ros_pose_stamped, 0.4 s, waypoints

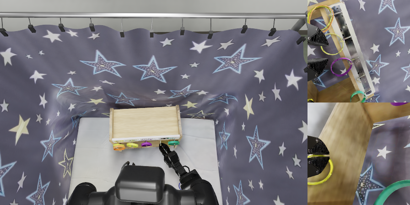R 310 -97 139, 75 45 -48, 51 -86 0, 3. L 180 86 281, 90 -34 25, -22 -88 -41, 24. Camera 65 -43 1498, 37 -1 -93, -2 -100 0
right_pose: {position: {x: 0.3097, y: -0.0966, z: 0.1391}, orientation: {x: -0.831, y: -0.227, z: -0.490, w: 0.134}}
right_gripper: {position: 0.0035}
left_pose: {position: {x: 0.1804, y: 0.0862, z: 0.2811}, orientation: {x: -0.563, y: 0.238, z: -0.791, w: 0.029}}
left_gripper: {position: 0.0239}

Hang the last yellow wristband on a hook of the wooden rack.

right_pose: {position: {x: 0.2329, y: -0.0920, z: 0.1748}, orientation: {x: -0.765, y: -0.260, z: -0.579, w: 0.108}}
right_gripper: {position: 0.0000}
left_pose: {position: {x: 0.1802, y: 0.0860, z: 0.2811}, orientation: {x: -0.564, y: 0.238, z: -0.790, w: 0.029}}
left_gripper: {position: 0.0238}
